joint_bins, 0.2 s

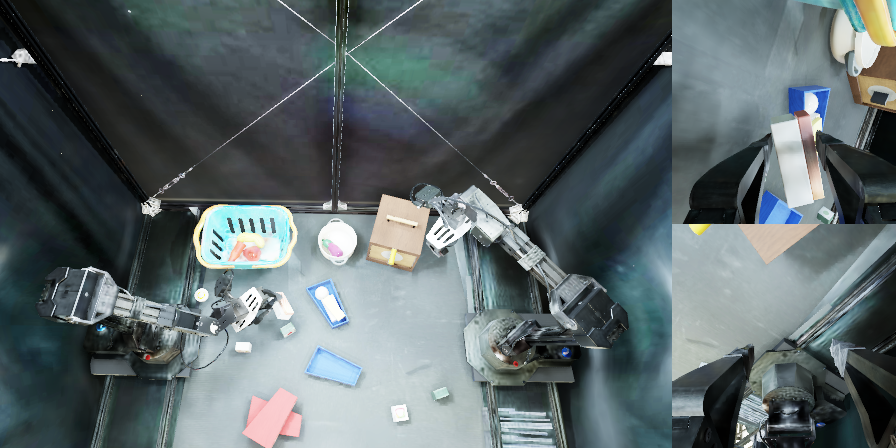R joints -50 -13 11 1 94 -1, 209 -282 251, -3 -2 -100, 67 -74 0, 61. L joints -2 -12 64 -86 -33 -33, 99 158 86, 50 -59 -63, 39 -51 77, 35. Camera -222 7 1252, 43 -1 -90, 1 -100 2

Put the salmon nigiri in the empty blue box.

128 128 128 128 128 128 255 96 139 138 105 87 115 99
